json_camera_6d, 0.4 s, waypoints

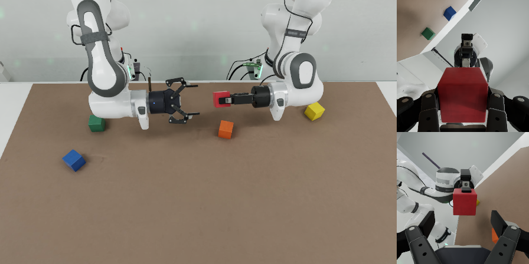R 2 -107 901, 99 -8 9, 6 98 16, 87. L 74 -108 916, -99 9 -8, 9 17 -98, 51. Camera 893, 2 -58 -81
{"right": {"position": [0.002, -0.107, 0.901], "rotation": [0.101, 0.156, -0.983, 0.060, 0.985, 0.163], "gripper": 0.087}, "left": {"position": [0.074, -0.108, 0.916], "rotation": [0.080, 0.981, 0.177, 0.092, 0.169, -0.981], "gripper": 0.051}}

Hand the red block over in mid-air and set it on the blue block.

{"right": {"position": [0.041, -0.110, 0.907], "rotation": [0.101, 0.157, -0.982, 0.059, 0.985, 0.163], "gripper": 0.087}, "left": {"position": [0.074, -0.108, 0.916], "rotation": [0.080, 0.981, 0.177, 0.092, 0.169, -0.981], "gripper": 0.010}}
